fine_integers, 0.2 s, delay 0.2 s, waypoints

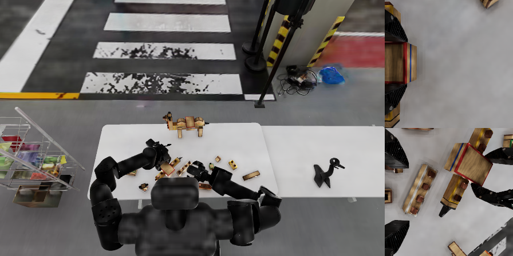R 404 -71 106, 52 44 -73, 83 -45 32, 79. L 448 114 90, 0 2 -100, 69 -72 -1, 63. Camera -94 -38 1429, 53 -4 -85, -4 -100 2
40378,-7107,10582,-23612,-15981,-11151,7938,44802,11398,8996,-29025,-11644,-102,6338

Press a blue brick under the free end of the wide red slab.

42453,-15198,7582,-21079,-22491,-11405,7932,47395,1285,11996,-29170,-11604,-151,4834
